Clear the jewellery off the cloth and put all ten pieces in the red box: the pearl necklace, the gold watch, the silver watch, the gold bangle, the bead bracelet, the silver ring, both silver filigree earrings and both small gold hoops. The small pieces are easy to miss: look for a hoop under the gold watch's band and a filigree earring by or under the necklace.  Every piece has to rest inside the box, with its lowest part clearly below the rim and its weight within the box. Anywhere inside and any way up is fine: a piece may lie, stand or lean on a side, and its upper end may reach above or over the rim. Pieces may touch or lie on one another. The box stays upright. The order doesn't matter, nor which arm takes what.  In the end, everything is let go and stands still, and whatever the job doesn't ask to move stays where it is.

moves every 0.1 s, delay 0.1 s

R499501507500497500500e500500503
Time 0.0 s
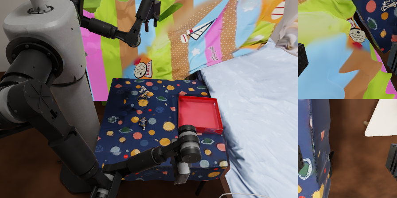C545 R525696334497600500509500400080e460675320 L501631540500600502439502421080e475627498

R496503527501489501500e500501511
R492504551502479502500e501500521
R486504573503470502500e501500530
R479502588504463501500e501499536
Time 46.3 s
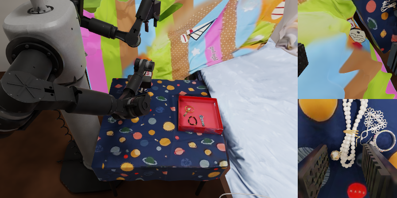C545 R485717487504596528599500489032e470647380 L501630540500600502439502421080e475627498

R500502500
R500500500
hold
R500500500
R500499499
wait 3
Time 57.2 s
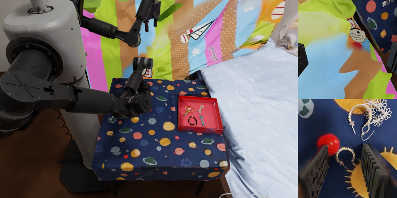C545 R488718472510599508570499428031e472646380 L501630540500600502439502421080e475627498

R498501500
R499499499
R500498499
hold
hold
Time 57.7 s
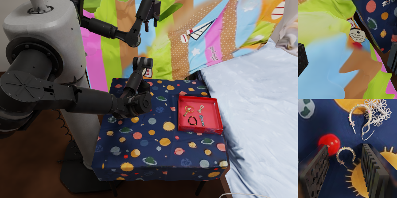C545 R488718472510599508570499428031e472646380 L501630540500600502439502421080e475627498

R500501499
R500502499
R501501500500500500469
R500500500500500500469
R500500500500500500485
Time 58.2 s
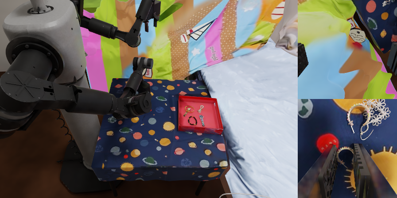C545 R488718472510599508569499428016e472646380 L501630540500600502439502421080e475627498

R500500500500500500485
R500500500500500500485
R500492500
R500485500
R509473495
R519462490
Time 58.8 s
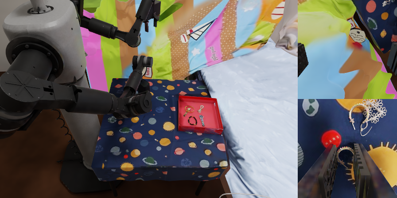C545 R487714471510599508570499428016e473645379 L501630540500600502439502421080e475627498

R526462487500508501490
R528464485499516502490
R517480492499510501490
R506494499
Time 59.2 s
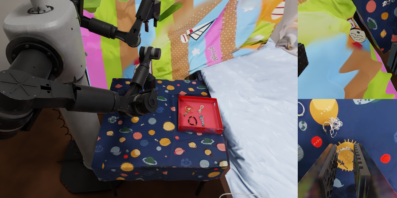C545 R497699465508599505559499420016e479639377 L501630540500600502439502421080e475627498

hold
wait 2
R514502495e504499496
R549505480499501501490e513494487
R587507458498504501490e522487477
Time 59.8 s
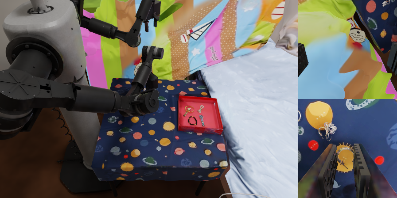C545 R502699463508600505559500419016e481638375 L501630540500600502439502421080e475627498

R608505440499505500490e528482469
R608501430500505500490e528479466
R589497433501506500490e523480471
R555496454501505500490e515486481
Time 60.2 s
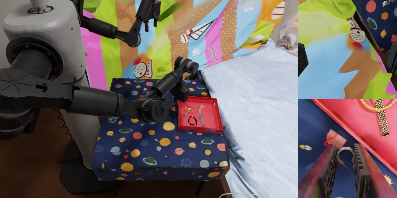C545 R544701439507600504556499417016e490631365 L501630540500600502439502421080e475627498

R522498480e506493493
R505498496
hold
hold
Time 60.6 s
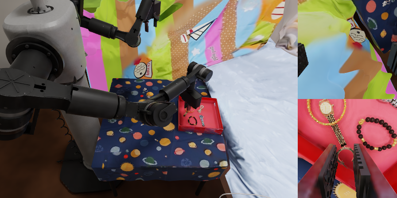C545 R554700430508600504553500415016e494628360 L501630540500600502439502421080e475627498

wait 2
R500506500
R500512500
R499514500
R499515500
R499510500
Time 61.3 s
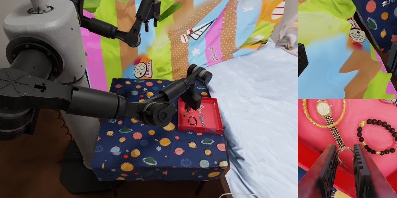C545 R554704431508600505553500415016e493629361 L501630540500600502439502421080e475627498

R499509500
R500512500
R499514500
R499515500
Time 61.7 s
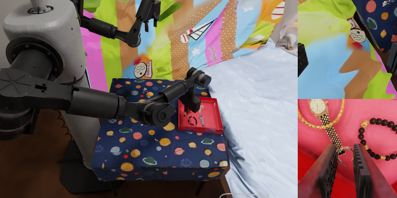C545 R554708430508600505553500415016e492630361 L501630540500600502439502421080e475627498

R499510500
R499503500500500500514
R500500500500499500512
R500500500500500500505
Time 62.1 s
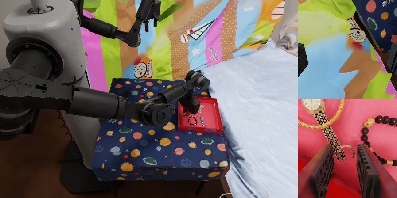C545 R554712430508600505553500415025e492631362 L501630540500600502439502421080e475627498

hold
hold
hold
R500491500
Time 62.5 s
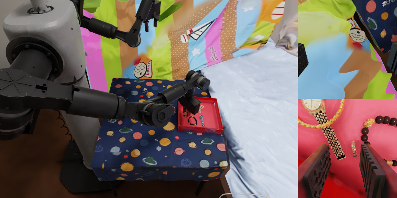C545 R554712430508600505553500415028e492631362 L501630540500600502439502421080e475627498

R500482500
R493471506503504494500
R486462513505509488500
R478468516506509487500
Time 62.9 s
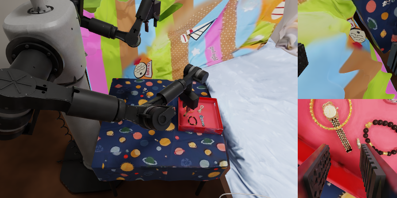C545 R552701433515599507548499412028e492633358 L501630540500600502439502421080e475627498

R472474521506509487500
R483488512503504492500
R494499504
hold
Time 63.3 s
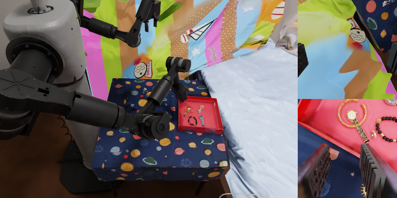C545 R544693439529595511539499408028e490639353 L501630540500600502439502421080e475627498

hold
hold
R490507509e496503506
R464525531499502501500e486510523
R432541554499502500500e473516542
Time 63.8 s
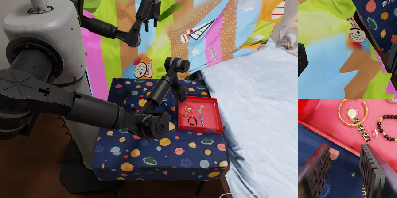C545 R541696442530595510538498407028e488640355 L501630540500600502439502421080e475627498

R410544569500500499500e463519552
R404536571502499498500e459515554
R415522561503499497500e463509546
R442510540503499498500e474504530
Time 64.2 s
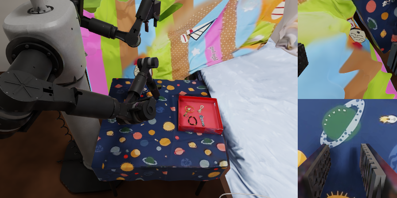C545 R507712468533594510535498406028e476646373 L501630540500600502439502421080e475627498

R475503517e489502512
R494501504
hold
hold
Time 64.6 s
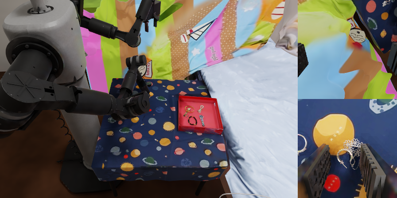C545 R496714475534593512535500406028e470648380 L501630540500600502439502421080e475627498

hold
R501500500
R501501501
R501502501
R501502500
R501502501
R501502501
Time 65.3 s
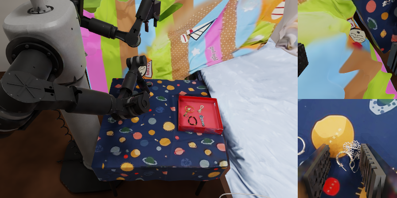C545 R497715476534593512535500406028e470648380 L501630540500600502439502421080e475627498

R500502500
R500502500
R500503500
R500503500
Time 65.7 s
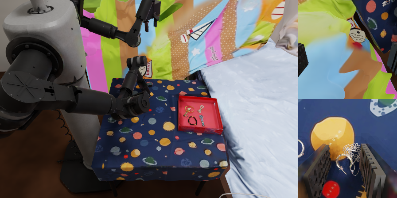C545 R498716476534593512535500406028e470648380 L501630540500600502439502421080e475627498

R500502500
R500502500
R500503500
R500503500
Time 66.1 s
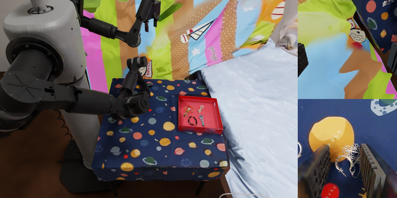C545 R498716476534593512535500406028e470648380 L501630540500600502439502421080e475627498

R500500500
R500500500
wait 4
R500500500500500500495
R500500500500500500495
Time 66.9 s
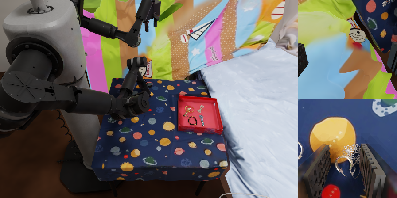C545 R498716476534593513535500406027e469648381 L501630540500600502439502421080e475627498

R500500500500500500490
R500500500500500500490
R500500500500500500491
R500500500500500500492
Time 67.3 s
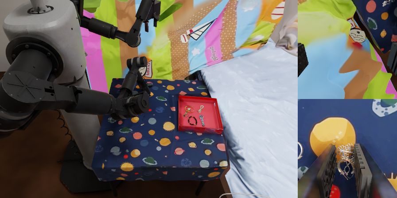C545 R498716476535593513535500406016e469648381 L501630540500600502439502421080e475627498

R500500500500500500493
R500500500500500500495
R500500500500500500495
R500493500500500500505
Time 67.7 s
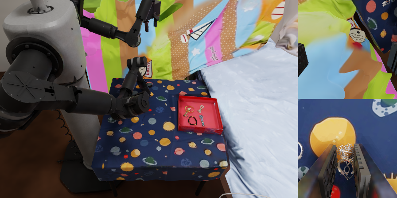C545 R498716476535593513535500406016e470648381 L501630540500600502439502421080e475627498

R500486500
R507473493498500507500
R513462486495501515500
R526462477494502516500
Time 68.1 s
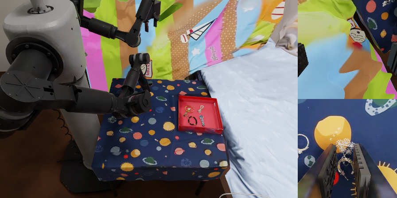C545 R498709474525596510536500407016e473644380 L501630540500600502439502421080e475627498

R533466469494502516500
R537468466495502513500
R536468466496502510500
R533470468498501505500
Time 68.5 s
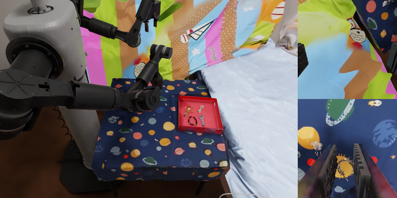C545 R509695461503600501534500406016e482634378 L501630540500600502439502421080e475627498

R531472471
R518485483
R507496495
hold
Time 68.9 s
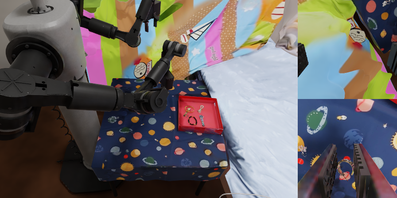C545 R520686451501600500533499406016e488629372 L501630540500600502439502421080e475627498

hold
R510505492e502502493
R536518469e509505478
R561530441e515507461
R571535422e516507451
